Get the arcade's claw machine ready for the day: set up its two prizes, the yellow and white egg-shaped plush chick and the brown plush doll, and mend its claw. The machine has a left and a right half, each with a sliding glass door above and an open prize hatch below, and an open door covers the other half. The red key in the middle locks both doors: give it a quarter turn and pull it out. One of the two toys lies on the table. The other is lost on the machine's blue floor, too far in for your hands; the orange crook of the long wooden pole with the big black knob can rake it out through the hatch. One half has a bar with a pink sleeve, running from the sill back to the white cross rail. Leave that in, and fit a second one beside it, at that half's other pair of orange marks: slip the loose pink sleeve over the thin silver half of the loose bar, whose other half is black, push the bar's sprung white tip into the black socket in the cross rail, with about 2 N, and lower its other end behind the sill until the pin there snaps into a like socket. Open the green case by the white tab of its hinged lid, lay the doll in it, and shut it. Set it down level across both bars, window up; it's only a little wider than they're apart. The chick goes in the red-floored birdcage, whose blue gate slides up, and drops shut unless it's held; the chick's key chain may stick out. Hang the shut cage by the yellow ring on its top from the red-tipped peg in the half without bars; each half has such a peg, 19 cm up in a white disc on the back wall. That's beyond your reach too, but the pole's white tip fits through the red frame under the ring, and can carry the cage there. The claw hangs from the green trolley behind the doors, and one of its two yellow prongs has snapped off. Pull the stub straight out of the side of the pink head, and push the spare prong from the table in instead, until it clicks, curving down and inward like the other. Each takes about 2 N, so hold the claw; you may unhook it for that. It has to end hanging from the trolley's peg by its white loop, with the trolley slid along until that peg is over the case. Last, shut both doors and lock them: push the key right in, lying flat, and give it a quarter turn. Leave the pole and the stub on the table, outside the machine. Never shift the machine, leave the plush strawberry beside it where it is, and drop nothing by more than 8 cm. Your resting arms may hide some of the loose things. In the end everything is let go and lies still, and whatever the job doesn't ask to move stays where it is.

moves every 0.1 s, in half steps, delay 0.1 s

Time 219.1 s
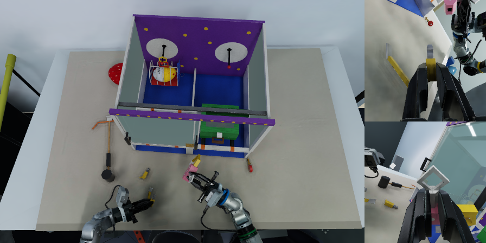C566 R498718300414477545550449570012e556737236 L469742280591521535538425445011e422725221

L570488516499518470490
L560488516501516474490
L555490512501514478490
L551490512501512478490
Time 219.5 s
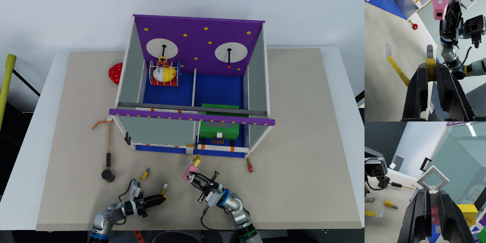C566 R498718300414477545550449570012e556737236 L480741283596506526520421443011e426731229

L551486515502514480490
L536492508502510487490
L526490511501506491490
L522486514502504494490
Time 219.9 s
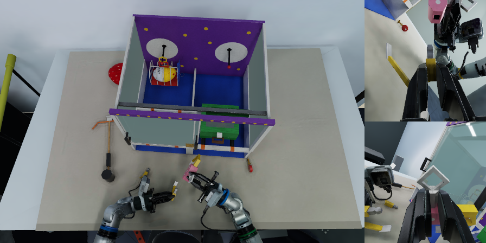C566 R498718300414477545550449570012e556737236 L488740285598496520509419442011e430735235

L519482518504502495490
L513484512504502495490
L512484511
L511482513
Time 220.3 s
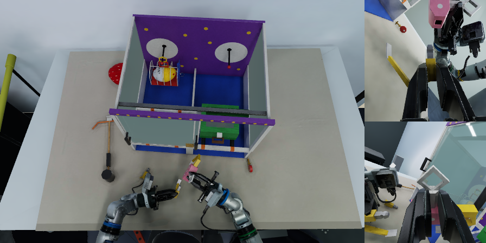C566 R498718300414477545550449570012e556737236 L490739287598496518507419442011e432736238

L512480514
L511480515
L511482513
L507484507
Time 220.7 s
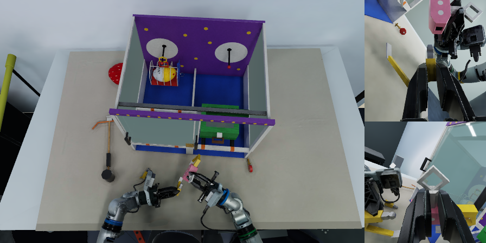C566 R498718300414477545550449570012e556737236 L492738289598496518507419442011e433737240

L504486505
L502486504504500495490
L502486504504500495490
L503486502505500496490
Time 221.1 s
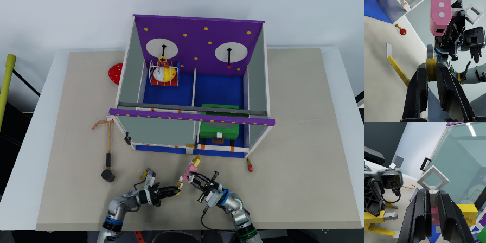C566 R498718300414477545550449570012e556737236 L492738289598495518507418443011e433737241

L503488502
L502492501
L502494501
hold
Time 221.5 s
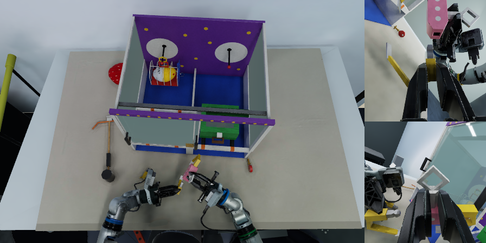C566 R498718300414477545550449570012e556737236 L492737290598494518506419441011e433737241

hold
hold
hold
L502496501500504503490
L502494501502508504490
